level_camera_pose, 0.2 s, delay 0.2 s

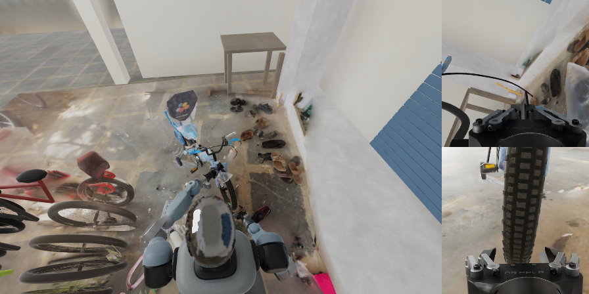R 81 1479 618, -42 50 76, 86 -5 50, 78. L -23 1126 810, 66 17 73, 13 93 -34, 8. Camera 1670, -2 74 67, 100 3 0
R520870405458550576586495550078 L494782452566517573513593466008

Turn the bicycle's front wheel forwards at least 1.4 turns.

R520856403454547576586500552078 L496776453567513573516594469000
